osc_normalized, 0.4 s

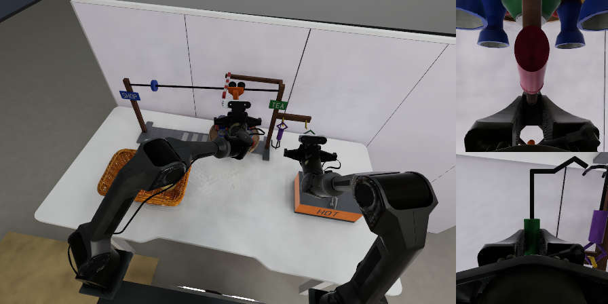R 471 -232 159, 96 -3 -28, 0 99 -10, 18. L 546 35 190, 95 18 -27, -19 98 1, 18. Camera -95 -26 758, 62 8 -78, 17 -98 3

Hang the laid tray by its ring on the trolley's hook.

[0.005, 0.001, 0.002, 0.000, 0.000, 0.000, 1.00, 0.004, 0.001, 0.001, 0.000, 0.000, 0.000, 1.00]
